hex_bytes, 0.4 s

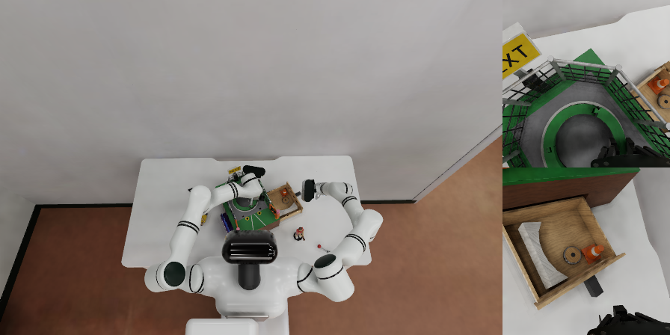R 248 1356 613, -27 87 41, 4 -42 91, 0. L -9 1306 538, 5 98 21, 98 0 -21, 17. Camera 1441, -2 88 48, 100 2 0

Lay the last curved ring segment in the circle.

800800800800800800FFF7EA80480A800800800C2D
